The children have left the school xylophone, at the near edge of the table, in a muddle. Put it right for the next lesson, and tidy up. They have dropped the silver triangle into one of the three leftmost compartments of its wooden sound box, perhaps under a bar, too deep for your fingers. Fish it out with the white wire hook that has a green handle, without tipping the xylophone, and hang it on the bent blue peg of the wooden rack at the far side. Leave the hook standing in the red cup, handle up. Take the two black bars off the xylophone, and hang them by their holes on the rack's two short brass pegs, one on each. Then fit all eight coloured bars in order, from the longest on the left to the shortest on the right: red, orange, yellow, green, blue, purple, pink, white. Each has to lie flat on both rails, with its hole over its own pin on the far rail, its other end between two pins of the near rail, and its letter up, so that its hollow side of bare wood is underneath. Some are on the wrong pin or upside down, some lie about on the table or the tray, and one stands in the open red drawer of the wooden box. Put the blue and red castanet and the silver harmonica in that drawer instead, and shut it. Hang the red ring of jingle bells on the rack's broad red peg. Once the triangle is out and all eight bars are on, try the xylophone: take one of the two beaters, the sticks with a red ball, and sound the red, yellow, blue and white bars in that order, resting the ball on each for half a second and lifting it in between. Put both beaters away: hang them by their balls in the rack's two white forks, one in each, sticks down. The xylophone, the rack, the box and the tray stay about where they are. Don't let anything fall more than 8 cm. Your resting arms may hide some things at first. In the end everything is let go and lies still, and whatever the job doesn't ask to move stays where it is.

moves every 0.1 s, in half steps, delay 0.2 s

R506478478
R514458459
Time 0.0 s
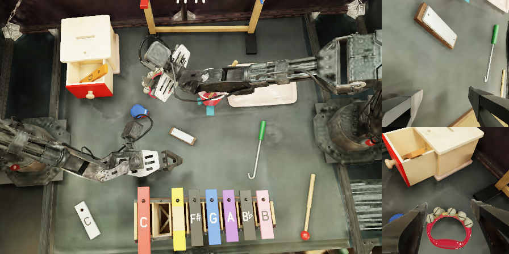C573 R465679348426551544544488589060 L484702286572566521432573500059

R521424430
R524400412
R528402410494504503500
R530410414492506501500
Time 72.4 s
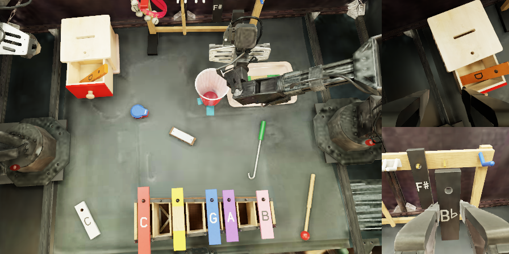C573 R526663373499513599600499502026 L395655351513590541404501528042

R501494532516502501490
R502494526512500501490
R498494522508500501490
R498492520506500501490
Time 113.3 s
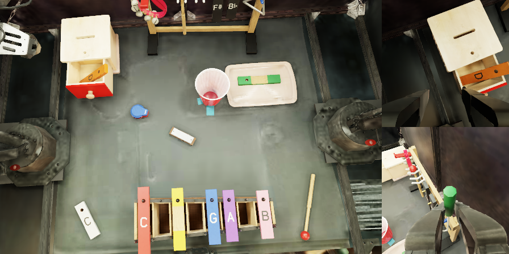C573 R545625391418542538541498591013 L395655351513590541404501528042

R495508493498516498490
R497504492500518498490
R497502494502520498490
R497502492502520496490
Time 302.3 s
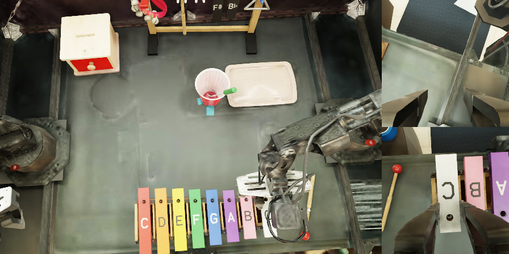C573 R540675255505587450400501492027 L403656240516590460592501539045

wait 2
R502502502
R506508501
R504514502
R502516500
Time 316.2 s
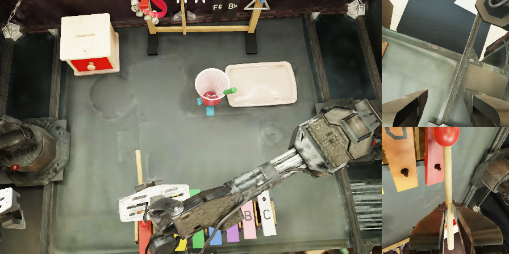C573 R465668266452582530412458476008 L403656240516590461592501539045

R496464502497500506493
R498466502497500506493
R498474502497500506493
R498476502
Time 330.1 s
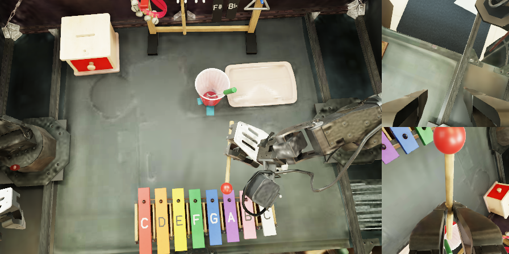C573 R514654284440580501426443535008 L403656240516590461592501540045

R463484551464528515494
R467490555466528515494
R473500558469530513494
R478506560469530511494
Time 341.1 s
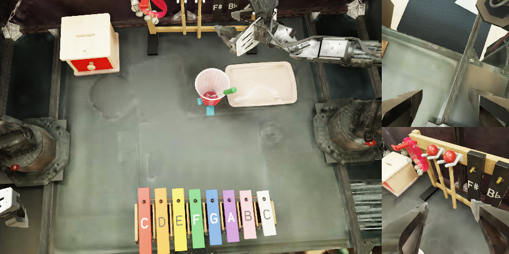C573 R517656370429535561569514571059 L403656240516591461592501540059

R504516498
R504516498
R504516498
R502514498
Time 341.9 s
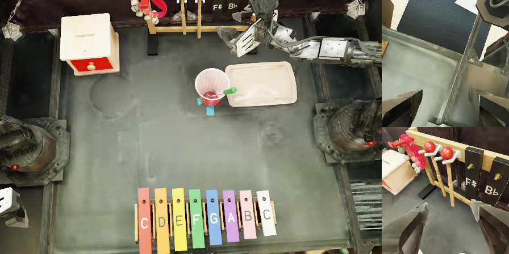C573 R517658370430536561569514571059 L403656240516591461592501540059

hold
hold
hold
hold
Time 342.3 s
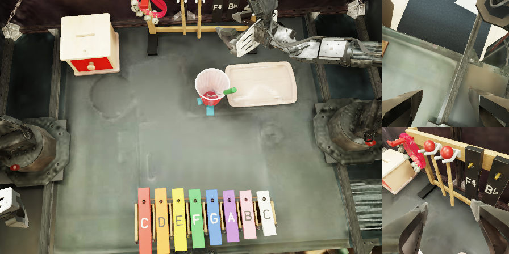C573 R517658370430537561569513571059 L403656240516591461592501540059

hold
hold
hold
hold
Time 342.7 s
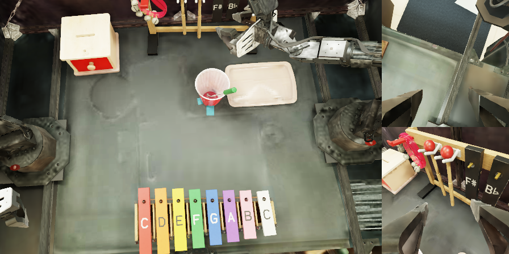C573 R517658370430537561569513571059 L403656240516591461592501540059

hold
hold
hold
hold
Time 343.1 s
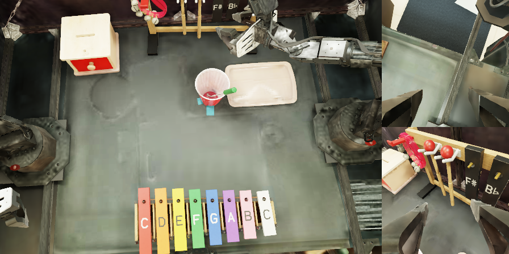C573 R517658370430537561569513571059 L403656240516591461592501540059

done
